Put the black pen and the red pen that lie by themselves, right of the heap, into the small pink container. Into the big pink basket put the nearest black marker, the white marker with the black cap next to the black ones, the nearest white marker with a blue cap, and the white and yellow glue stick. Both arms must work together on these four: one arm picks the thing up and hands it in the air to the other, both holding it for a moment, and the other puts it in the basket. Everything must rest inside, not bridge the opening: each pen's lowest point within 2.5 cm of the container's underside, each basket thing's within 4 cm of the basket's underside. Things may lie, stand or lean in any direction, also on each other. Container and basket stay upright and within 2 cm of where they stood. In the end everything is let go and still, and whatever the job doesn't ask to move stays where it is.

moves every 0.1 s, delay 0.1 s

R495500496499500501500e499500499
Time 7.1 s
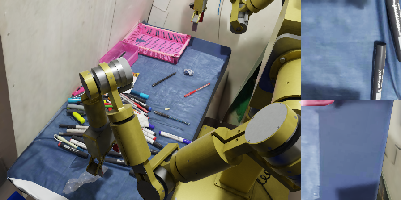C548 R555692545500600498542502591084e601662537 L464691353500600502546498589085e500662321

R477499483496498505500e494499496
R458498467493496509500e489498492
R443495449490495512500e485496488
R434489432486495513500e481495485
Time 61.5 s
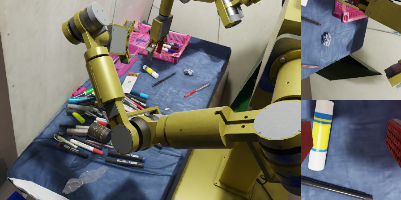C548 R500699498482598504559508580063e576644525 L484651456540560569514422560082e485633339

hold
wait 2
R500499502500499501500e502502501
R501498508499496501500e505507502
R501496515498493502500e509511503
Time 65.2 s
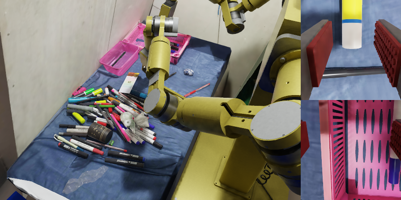C548 R504696519475597497541513590066e587655529 L499705479503591542571468563033e503637368

L506508501501500499505
L503507501
L502507501
L501507502
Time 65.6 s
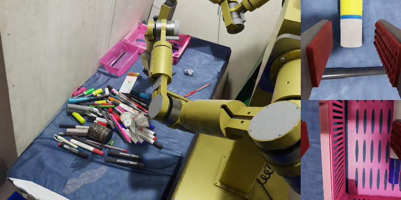C548 R504696519475597497541513590066e587655529 L500707479504590543570467563035e506641368

L501506503
L501504502e508504504
L500504502e508505504
L501504502
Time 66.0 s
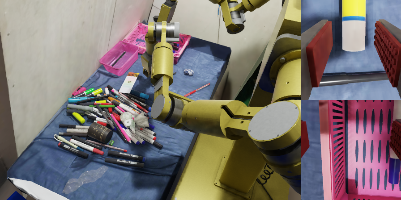C548 R504696519475597497541513590066e587655529 L500710480503590543571468563035e508643368

L501503502
L501502501
L500502501
L500502501
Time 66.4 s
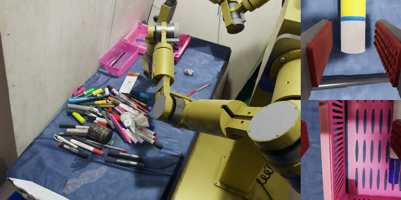C548 R504696519475597497541513590066e587655529 L500711481504590543571467563035e509643369

L500502501
hold
L501501501
L501502501
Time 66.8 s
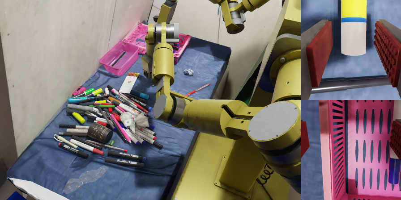C548 R504696519475597497541513590066e587655529 L500712481504590543570467563035e509643369

hold
L500501501
L500502501
L500502501
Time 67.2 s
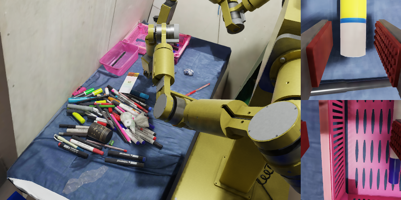C548 R504696519475597497541513590066e587655529 L500712481504590543570467563035e509643370

hold
hold
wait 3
L500500500500500500491
L500500500500500500491
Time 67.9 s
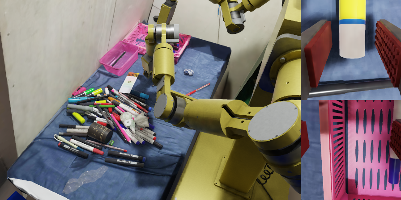C548 R504696519475597497541513590066e587655529 L500712482504590543570467563036e510643370

L500500500500500500482
L500500500500500500490
L500500500500500500493
L500500500500500500494
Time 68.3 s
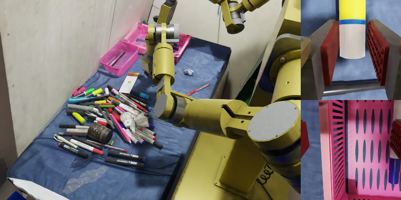C548 R504696519475597497541513590066e586655529 L500712482504590543570467563023e509643370

R500493500 L500491500500500500494
R500487500 L500482499500500500504
R496479498497500501500 L497470498502498499500
R494472496495499502500 L495460496503496498500
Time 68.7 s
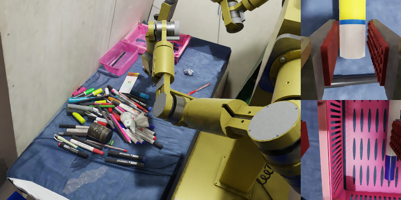C548 R505693520475597496541514590066e585654529 L500708481504590543570467563023e508642369

R488468491492499505500 L494456495505494497500
R483468486489499506500 L494454495507493496500
R479469479486498506500 L493456494509491495500
R475469473484497507500 L493457495511488494500e484505478
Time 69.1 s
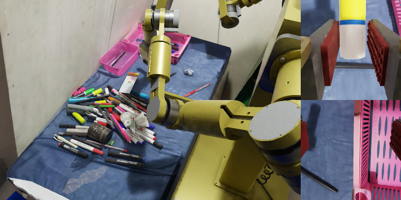C548 R499680514469594482538529588066e582648529 L498688479504586551561458567023e504642365

R476471470483497507500 L494460494511488494500e485505478
R478472468483498507500e496494500 L493464493510489494500
R480473466484498507500e499497500 L493463495510489494500
R482474465484498507500 L493463495510489494500
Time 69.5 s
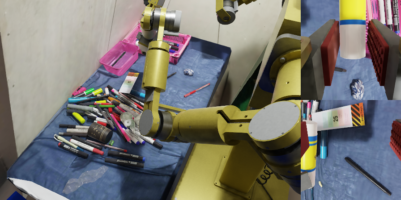C548 R489667500461582457530555578066e579645527 L496671477501576565544441568023e499645357

R485475466483498507500 L494466498510489494500e494505487
R487476466483497507500 L495468500510488493500e494504488
R490481472485498506500e505508499 L496473501509490495500
R493485478487498506500e507509503 L499478503508492496500
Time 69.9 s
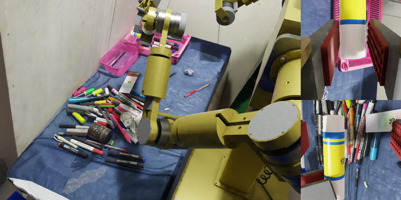C548 R482656485455564437520576562066e578646524 L493656476495565576525428564023e498648352

R496492487492498504500 L501486503506494496500
R497494491494499502500 L501491502504496498500
R499497495497500501460 L500496501e495497496
R500500498500500500460e503501505 Le493495496
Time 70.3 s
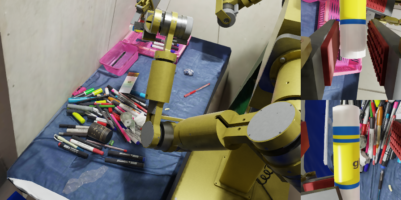C548 R480652480453553429515583553061e580649524 L493650477491559580517422560023e500650352

R500500500500500500460e502500506
R501501501500500500480
R500500500500500500495
R500500500500500500495
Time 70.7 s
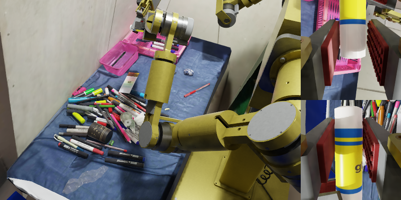C548 R480652479453553429514584553021e581649525 L493650477491559580517422560023e499650351

R500500500500500500495
R500500500500500500505
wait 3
L500499499500500500540
L500499498500500500540
L501491488500500500540
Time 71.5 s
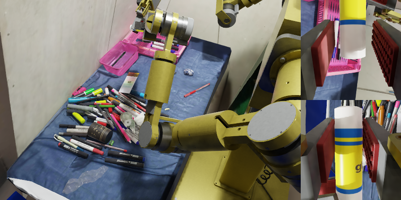C548 R480652479453553429514584553021e581649525 L493650477491559580517422560041e499649351

L502483477500500500532
L501489486500500500520
L500497497500500500511e495496496
Le496497497
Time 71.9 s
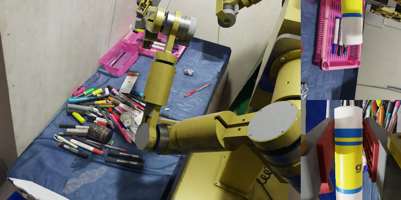C548 R480652479453553429514584553021e581649525 L494646471491559580517422560081e497649349

hold
hold
hold
R502507502502500499500e500501500
R506524508508501496500e502502501
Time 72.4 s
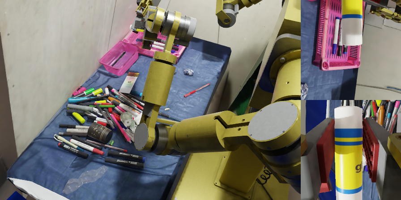C548 R480652479453553429514583553021e581649525 L494645471491559580516422560082e496648348

R513545517516502492500e504505503
R520559527523502490500e506506504
R526564537527502489500e507508504
R531562545529503488500e508509504
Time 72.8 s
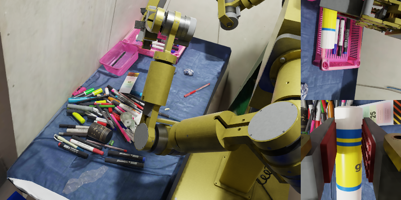C548 R487673489459576449525563573017e583652526 L494645471491559580516422560082e496648348

R533553550530504489514e508509504
R532541550529504491500e508509503
R530529546525504492494e508508503
R526518538521503494489e506507502
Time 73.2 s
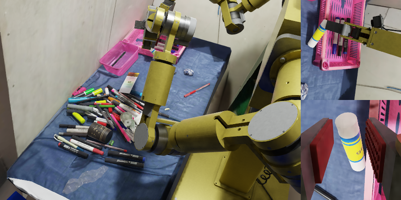C548 R501694511471595490537521591026e586655527 L494645471491559580516422560082e496648348

R519509528516502497491e505506501
R510504515509502498500e503504501
R500500500500500500500
R500500500500500500500
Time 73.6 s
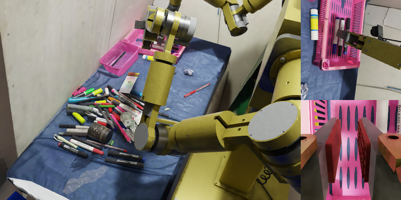C548 R508698521475596510541501591014e588657528 L494645471491559580516422560082e496648348

R502501503
hold
hold
hold
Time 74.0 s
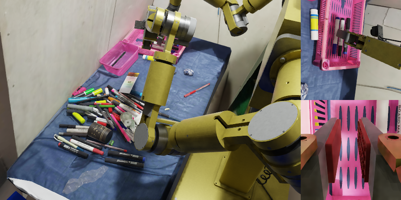C548 R508698521475596510541501591014e588657528 L494645471491559580516422560082e496648348

R500500500500500500519 L497497496500501499500
R500500500500500500519 L495494492
R500500500500500500514 L493492491500501499500
L494493492
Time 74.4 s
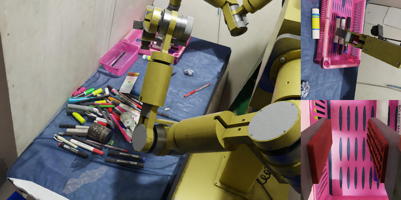C548 R508698521475596510541501591031e588657528 L493644469493560580516422560082e495647347

L494493492500501499500
L494493491499502499500e489490490
L493492490499502499500e489489489
L492492490500502499500
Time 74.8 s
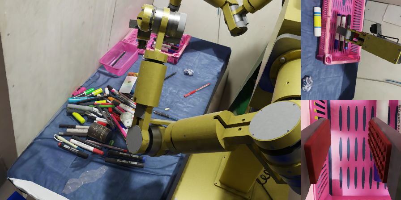C548 R508698521475596510541501591032e588657528 L491641465496560580517422560082e492644344

L493493490
L493493490500501498500
L493492491499502498500
L493492491
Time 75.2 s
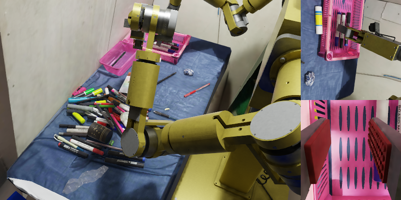C548 R508698521475596510541501591032e588657528 L488638461500560580516421560082e489641341

L493492490500501499500
L493492490
L493492491500501499500
L493493491
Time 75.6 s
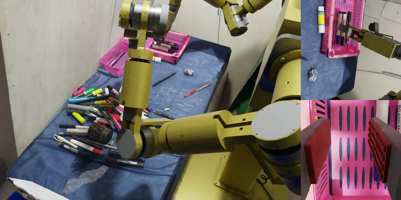C548 R508698521475596510541501591032e588657528 L485634457502561579516421560082e487638338

L493492490500501499500
L493492490
L493492491500501499500
L496495494
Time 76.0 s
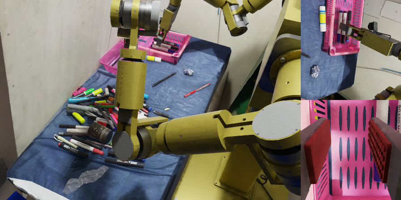C548 R508698521475596510541501591032e588657528 L482631453505561579516421560082e485636336

L495495494
L494494491
L493493490
L493492491
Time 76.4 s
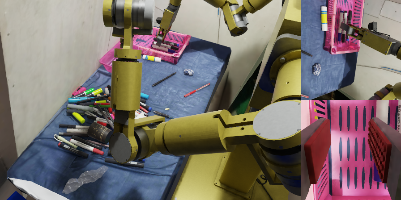C548 R508698521475596510541501591032e588657528 L480629449505561579516421560082e484634334

L493492491
L493492490
L493492490
L493492490
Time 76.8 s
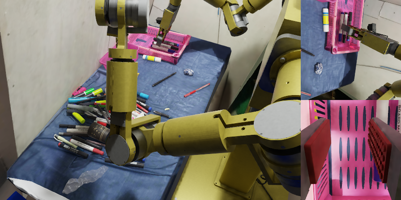C548 R508698521475596510541501591032e588657528 L477625445505561579516421560082e483632331

L496495494
L496496494
L494494492
L493493491
